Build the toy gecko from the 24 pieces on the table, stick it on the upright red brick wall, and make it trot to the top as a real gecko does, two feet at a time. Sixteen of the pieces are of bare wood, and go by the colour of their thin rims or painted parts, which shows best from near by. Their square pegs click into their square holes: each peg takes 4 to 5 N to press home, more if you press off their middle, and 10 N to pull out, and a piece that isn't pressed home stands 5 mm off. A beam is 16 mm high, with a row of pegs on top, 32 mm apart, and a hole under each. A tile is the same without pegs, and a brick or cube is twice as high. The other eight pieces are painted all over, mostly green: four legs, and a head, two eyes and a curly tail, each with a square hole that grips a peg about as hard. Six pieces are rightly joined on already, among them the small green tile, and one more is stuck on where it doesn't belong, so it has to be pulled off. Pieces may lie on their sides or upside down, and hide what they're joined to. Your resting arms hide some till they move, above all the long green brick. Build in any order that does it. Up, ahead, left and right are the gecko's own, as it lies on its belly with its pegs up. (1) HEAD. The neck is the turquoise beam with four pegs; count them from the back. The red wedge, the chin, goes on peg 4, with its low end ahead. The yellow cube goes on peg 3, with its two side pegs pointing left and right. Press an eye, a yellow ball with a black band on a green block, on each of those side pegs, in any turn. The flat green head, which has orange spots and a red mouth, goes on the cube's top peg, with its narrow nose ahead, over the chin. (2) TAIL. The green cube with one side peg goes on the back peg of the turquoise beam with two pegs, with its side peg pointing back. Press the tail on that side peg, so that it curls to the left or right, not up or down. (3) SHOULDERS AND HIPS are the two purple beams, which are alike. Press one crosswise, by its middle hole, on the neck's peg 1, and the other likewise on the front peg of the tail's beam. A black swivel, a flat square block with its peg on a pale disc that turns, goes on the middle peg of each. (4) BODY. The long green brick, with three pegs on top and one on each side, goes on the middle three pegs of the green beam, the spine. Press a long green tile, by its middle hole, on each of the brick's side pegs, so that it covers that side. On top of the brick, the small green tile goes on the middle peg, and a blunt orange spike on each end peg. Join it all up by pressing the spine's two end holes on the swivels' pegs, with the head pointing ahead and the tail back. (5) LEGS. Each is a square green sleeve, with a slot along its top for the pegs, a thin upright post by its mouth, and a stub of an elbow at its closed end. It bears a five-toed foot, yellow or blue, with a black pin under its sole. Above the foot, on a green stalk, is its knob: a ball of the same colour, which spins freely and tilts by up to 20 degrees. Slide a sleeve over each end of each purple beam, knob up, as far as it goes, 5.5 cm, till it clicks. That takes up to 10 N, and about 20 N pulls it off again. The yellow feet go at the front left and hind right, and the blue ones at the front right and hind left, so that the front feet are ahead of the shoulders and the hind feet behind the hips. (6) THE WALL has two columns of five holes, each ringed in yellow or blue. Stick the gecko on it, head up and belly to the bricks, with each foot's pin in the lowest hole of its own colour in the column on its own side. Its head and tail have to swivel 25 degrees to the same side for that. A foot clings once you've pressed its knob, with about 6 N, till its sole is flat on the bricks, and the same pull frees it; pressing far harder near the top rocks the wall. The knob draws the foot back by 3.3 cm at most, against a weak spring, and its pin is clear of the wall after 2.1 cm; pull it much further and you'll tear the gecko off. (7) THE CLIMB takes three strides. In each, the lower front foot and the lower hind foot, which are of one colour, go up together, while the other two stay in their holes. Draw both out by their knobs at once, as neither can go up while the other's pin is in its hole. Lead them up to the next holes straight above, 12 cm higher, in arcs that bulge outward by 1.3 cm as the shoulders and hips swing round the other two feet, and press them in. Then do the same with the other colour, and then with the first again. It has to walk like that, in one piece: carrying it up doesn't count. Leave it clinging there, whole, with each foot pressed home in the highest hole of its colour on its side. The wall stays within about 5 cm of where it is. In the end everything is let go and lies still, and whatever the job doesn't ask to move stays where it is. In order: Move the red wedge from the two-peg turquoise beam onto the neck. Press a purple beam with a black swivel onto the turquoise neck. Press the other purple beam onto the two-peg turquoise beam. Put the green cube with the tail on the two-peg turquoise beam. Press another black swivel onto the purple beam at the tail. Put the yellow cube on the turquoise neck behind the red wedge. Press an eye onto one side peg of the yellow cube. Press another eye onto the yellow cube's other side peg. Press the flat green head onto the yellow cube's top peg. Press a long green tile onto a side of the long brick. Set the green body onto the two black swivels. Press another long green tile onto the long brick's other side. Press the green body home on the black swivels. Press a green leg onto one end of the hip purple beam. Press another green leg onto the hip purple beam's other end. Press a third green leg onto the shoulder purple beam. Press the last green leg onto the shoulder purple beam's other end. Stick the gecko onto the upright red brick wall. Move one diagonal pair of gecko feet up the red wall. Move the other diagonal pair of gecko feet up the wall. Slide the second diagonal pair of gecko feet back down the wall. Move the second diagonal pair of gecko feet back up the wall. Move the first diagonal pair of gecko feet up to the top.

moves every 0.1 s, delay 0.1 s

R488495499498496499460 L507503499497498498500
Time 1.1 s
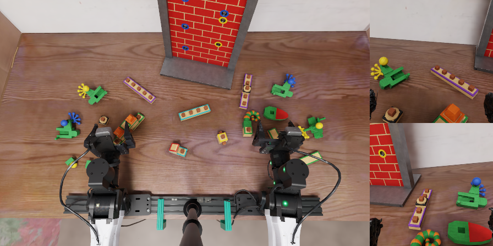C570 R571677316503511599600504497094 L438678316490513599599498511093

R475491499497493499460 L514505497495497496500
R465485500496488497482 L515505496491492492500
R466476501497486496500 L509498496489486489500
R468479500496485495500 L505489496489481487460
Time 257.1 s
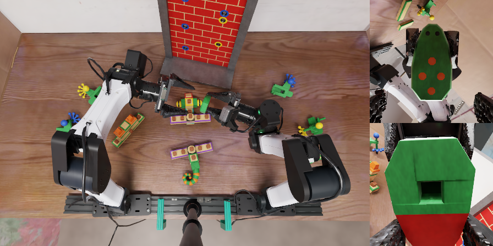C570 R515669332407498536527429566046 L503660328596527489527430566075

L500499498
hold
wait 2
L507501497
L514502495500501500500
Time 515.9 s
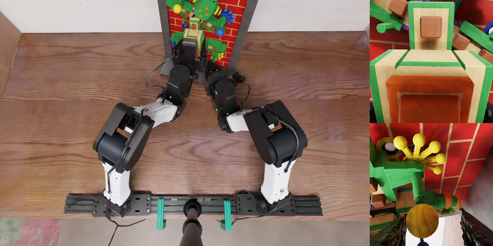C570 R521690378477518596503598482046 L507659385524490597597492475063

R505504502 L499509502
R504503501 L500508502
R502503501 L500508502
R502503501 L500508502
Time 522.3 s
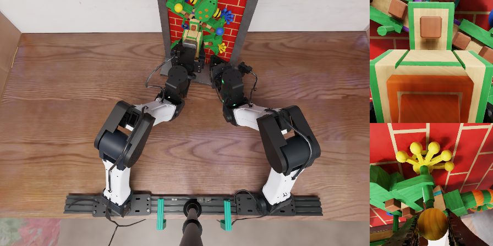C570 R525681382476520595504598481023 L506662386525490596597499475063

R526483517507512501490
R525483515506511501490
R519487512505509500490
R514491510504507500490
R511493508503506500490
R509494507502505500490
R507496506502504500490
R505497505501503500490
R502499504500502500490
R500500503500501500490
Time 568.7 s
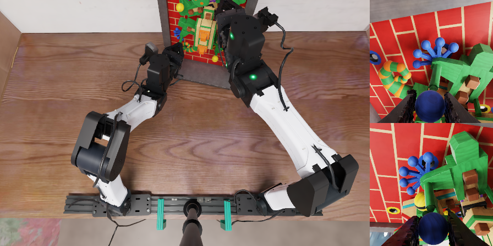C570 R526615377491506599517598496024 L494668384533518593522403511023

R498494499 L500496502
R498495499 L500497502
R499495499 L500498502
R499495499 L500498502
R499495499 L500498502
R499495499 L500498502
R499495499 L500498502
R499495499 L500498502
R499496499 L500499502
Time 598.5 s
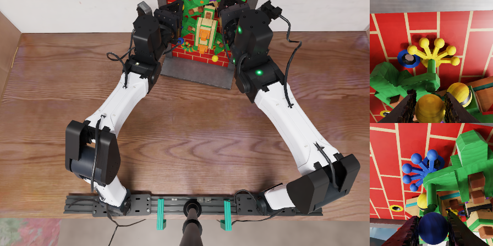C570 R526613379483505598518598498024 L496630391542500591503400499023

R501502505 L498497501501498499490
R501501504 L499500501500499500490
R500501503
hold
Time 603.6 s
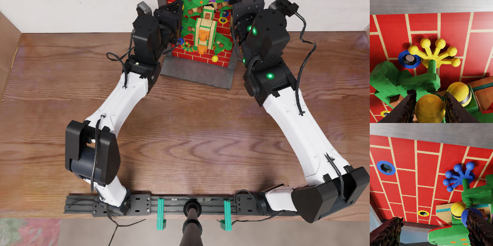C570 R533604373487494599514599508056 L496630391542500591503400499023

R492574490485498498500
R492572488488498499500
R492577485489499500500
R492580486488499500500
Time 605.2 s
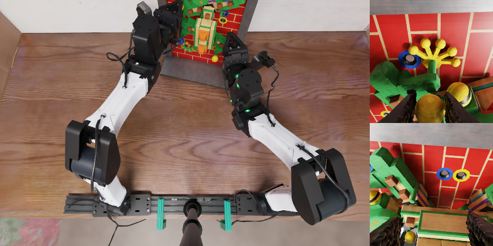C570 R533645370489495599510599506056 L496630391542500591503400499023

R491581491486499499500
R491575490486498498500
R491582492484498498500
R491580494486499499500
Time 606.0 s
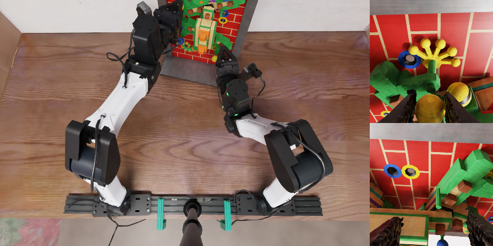C570 R531662374491495599508600506056 L496630391542500591503400499023

R487570504485499498500
R488547505489498500500
R489534504491498500500
R491532503491498500500
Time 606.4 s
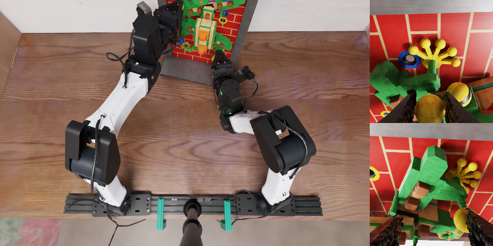C570 R529673379492500600508600501056 L496630391542500591504400499023

R491535502490497499500
R491539498489496499500
R491542495488496498500
R492543496488496498500
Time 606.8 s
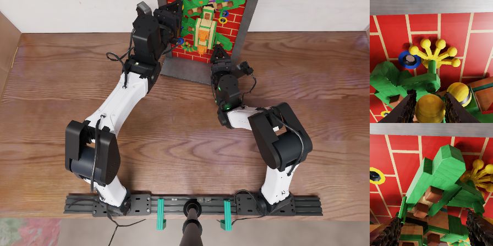C570 R528671382493497600507600504056 L496630391542500591504400499023

R493544498488496498500
R494544499487497498500
R494544499487497497500
R494544498487497497500
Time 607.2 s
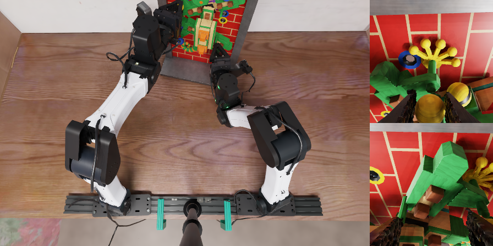C570 R527670383492496600506600504056 L496630391542500591504400499023

R494544498488497497500
R495544498488497497500
R494545498487496497500
R494545498487496497500
R494544498487496497500
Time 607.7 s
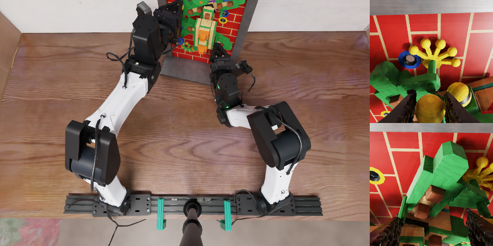C570 R527670384492496600506600505056 L496630391542500591504400499023

R494545498487497497500
R494545498487497497500
R495545497487496496500
R495544497487496496500
R495545498487497496500
R494545497487497496500
R495545498487496497500
R500500500500500500500
hold
R500503500
R499504500
R499503500
R500501500500500500500 L499499501
R500500500 L499499501
L498499501
L498499501
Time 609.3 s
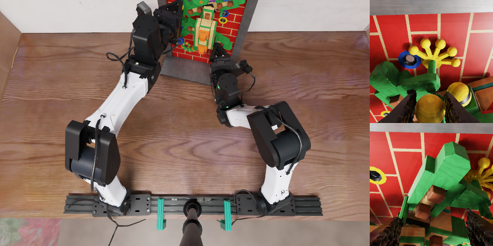C570 R527670384492495600506600505056 L496630391542500591504400499023

L499499501
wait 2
L499499501
L499499501
L499499501
L498499501
L498499501
L499499501
R500500492
R501500484
R502502475
R502508467
R500533468490499497500
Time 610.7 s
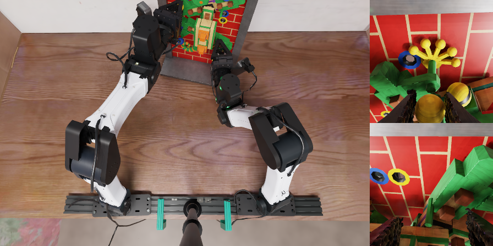C570 R529663382494487599503599513056 L496630391542500591504400499023

R498549473485498495500
R494548478486497495500
R493545481486496496500
R493545484485496496500
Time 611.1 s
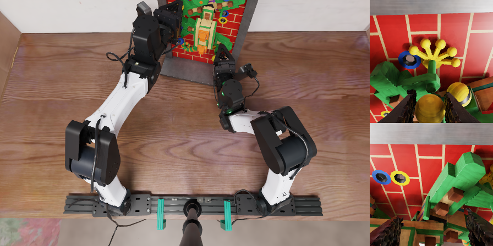C570 R530665378495490599504599511056 L496630391542500591504400499023

R493548485485496496500
R493547484485496496500 L499499501
R493547485485496497500
R493549485485496497500 L499499501
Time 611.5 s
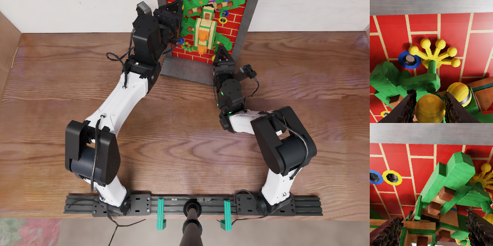C570 R530668379495493600506600507056 L496630391542500591504400499023

R493548486485495497500 L499499501
R493550486485495497500 L499499501
R493548486486495497500 L498499501
R493546485487496497500 L498499501
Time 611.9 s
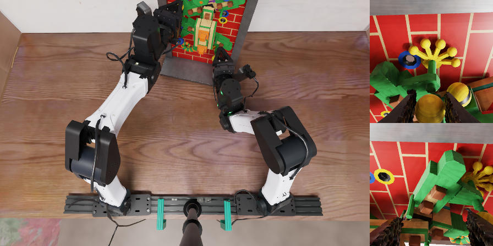C570 R530669379494496600506600505056 L496630391542500591504400499023

R493546485487496497500 L499499501
R494546486486496497500
R495546486487497497500
R494545486487497497500
R494544486487497498500
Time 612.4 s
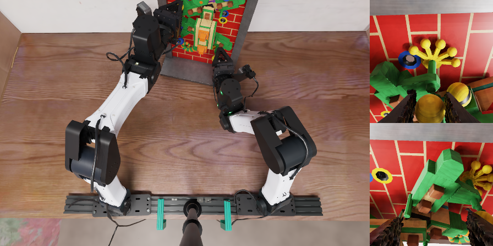C570 R530670379494496600507600504056 L496630391542500591504400499023

R495544486487497498500
R495544486487496498500
R494544486487496497500
R494544485487497497500
R494544485487497497500
R495544486488497497500
R495543486488497497500
R495544486487497497500
R495543486487497497500
R495543485488497497500
R495542485488497498500
R495542486488496498500
R500500500500500500500
hold
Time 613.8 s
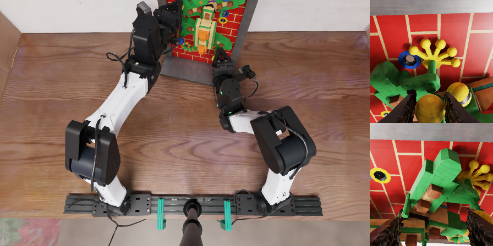C570 R529669379493496600506600505056 L496630391542500591504400499023

R498505498
R498523493493499497500
R499520494494499498500
R499507498498500499500
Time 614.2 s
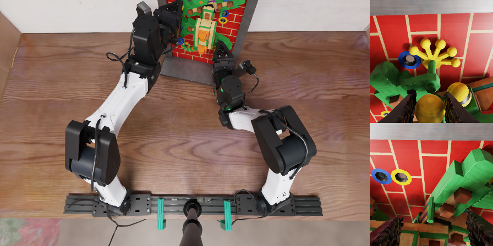C570 R529664381494489599504599511056 L496630391542500591504400499023

R500501500500500500500
R499509498
R499521495493499498500
R498527494492499497500
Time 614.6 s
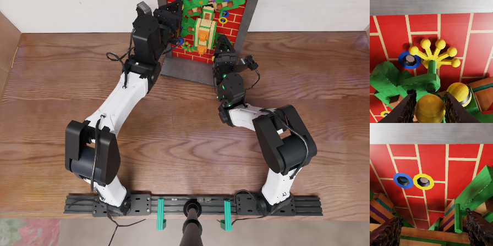C570 R530657382495482598502598518056 L496630391542500591504400499023

R497527494492499498500
R497527494492499498500
R497528494492499498500
R497527494492499498500
R497528494491499497500
R497528494491498497500
R497528494491498498500
R497528494491498498500
R496528494491498497500
R496528494491498498500
R496528494491498498500
R500500500500500500500
hold
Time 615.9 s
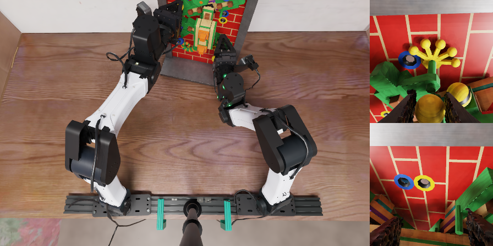C570 R530656382496481598502598519056 L496630391542500591504400499023

R499506499
R497524496493499497500
R497527495492499497500
R496527496492499497500
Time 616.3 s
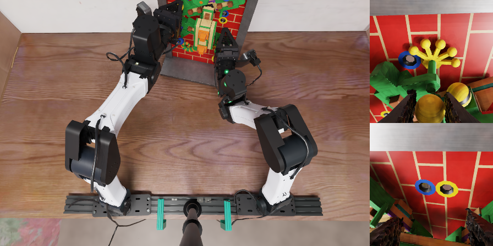C570 R531650383497475597500597525056 L496630391542500591504400499023

R496527496492499498500
R496527496492499498500
R496527496492498498500
R496527496492498498500
R496527496492498498500
R496527495492498498500
R496528495492498498500
R496528495492498498500
R496528496491498498500
R496528496491498498500
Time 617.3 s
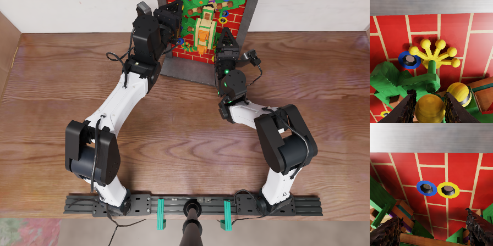C570 R531650383498474597500597526056 L496630391542500591504400499023

R496528496491498498500
R496528496491498498500
R495528496491498498500
R495528496491498498500
R496528496491498498500
R495528496491498498500
R495528496491498498500
R495528496491498498500
R495528496491498498500
R494531484491498498500
R494530473493498498500
R496525475495499499500
R494516475497499500500
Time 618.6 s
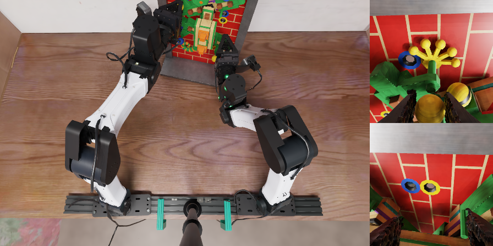C570 R532656380497480598502598520056 L496630391542500591504400499023

R494515475497499500500
R495517475497499499500
R495516478497499499500
R496517481496499499500
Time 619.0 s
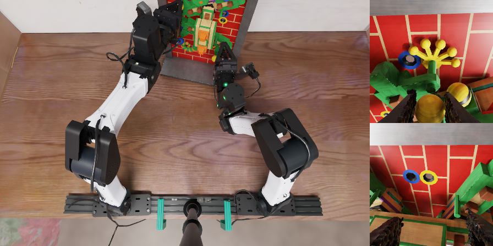C570 R531658375497479598501598521056 L496630391542500591504400499023

R496516483496499498500
R496514484497499498500
R495514484497499499500
R495515484497499498500
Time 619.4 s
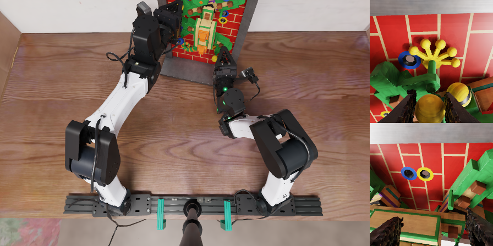C570 R530659372497479598501598521056 L496630391542500591504400499023

R495516484497499498500
R496515487496499498500
R496516490496499498500
R497515491496499497500
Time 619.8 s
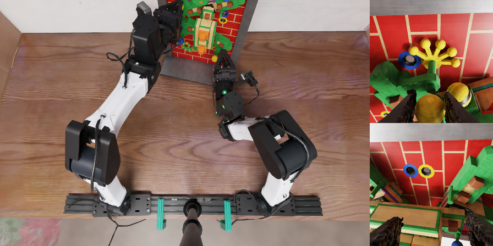C570 R530660370498478598500598522056 L496630391542500591504400499023

R496515491496499497500
R496515491495499497500
R496515492495499497500
R496515492495498498500
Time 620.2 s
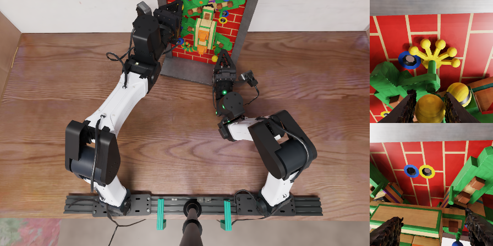C570 R530660370498478597500598522056 L496630391542500591504400499023

R496515492495498497500
R496515491496498498500
R496514491496498498500
R496515492496498498500
R496515492496498498500
R496515492496498498500
R494528493492498496500
R493542494489497495500
R492548498485496494500
R492553500482495494500
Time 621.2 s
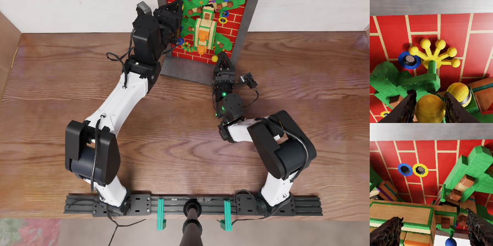C570 R530665370497484599503599516056 L496630391542500591504400499023

R492545499484495496500
R493538499486494497500
R495535499487495497500
R495531499488495498500
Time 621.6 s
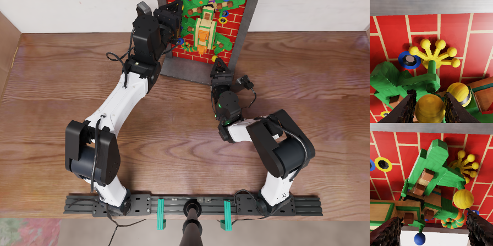C570 R528674371494497600508600504056 L496630391542500591504400499023

R495526499490496498500
R497519500493497499500
R498516501495497500500
R499516502494498500500
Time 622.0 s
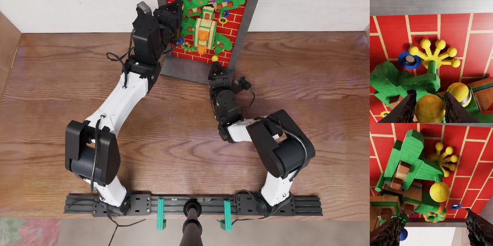C570 R527679371490505599510599496056 L496630391542500591504400499023

R500519503494498500500
R499518504494498500500
R499515504495498500500
R498512503496499500500
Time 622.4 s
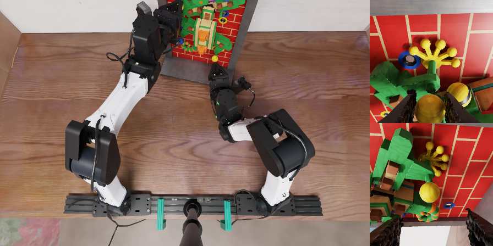C570 R527682371489509599512599492056 L496630391542500591504400499023

R499510502497499501500
R499510502
R499510502497499501500
R499510502
R500510502
R500510502
R500510502
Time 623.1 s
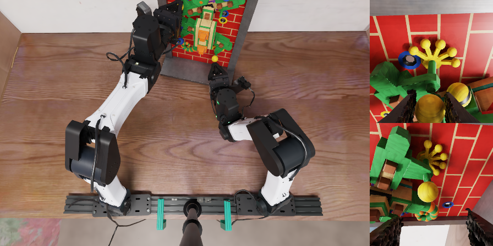C570 R526682371488509599511599492056 L496630391542500591504400499023

R500510501
R500510501
R500508501
R500507501
R500507501
R500507501
R500507501
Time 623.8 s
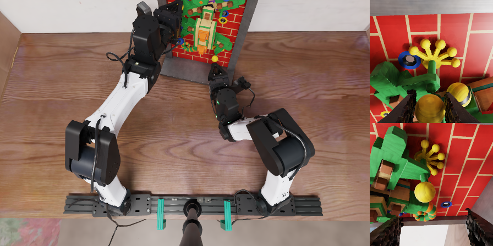C570 R526684371488511599511599491056 L496630391542500591504400499023

R500505501
R500503501
hold
hold
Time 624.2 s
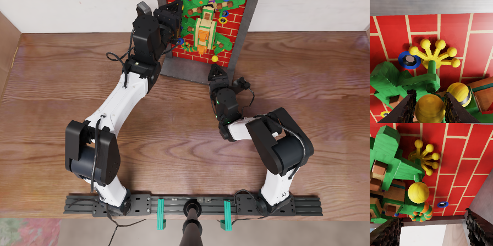C570 R526685372488512599511599489056 L496630391542500591504400499023

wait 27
R500496505501501500500
R501492511502501500500
R501489515503502501500
R502491515502502500500
R501497509
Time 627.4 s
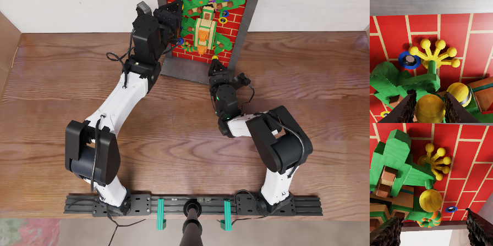C570 R526681376489508599509599493056 L496630391542500591504400499023

R501501504
R501504500
R500504500
R500504500
R500503500
R500503500
R500503500
R500503500
R500503500
R500502500
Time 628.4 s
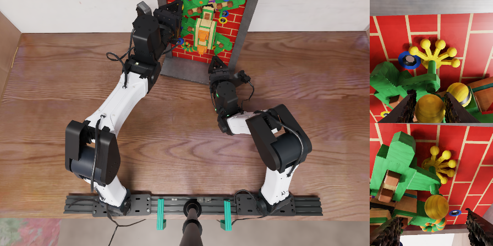C570 R527681377490508599509599493056 L496630391542500591504400499023

hold
hold
hold
R500501503
R500501506
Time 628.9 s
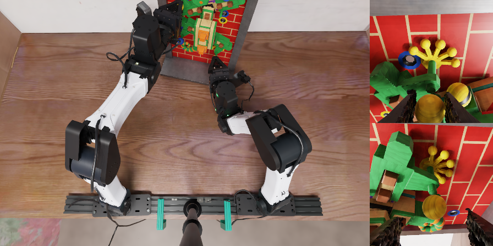C570 R526681377490508599509599493056 L496630391542500591504400499023

R500502508
R500502509
R500502506
R499501506
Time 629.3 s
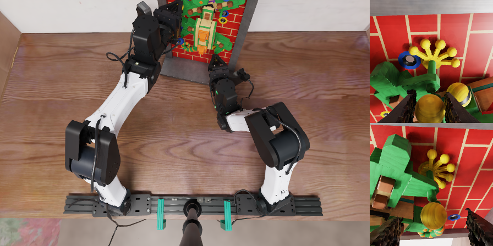C570 R527682380491508599509599493056 L496630391542500591504400499023

R499501506
R499501508
R499501508
R499500505
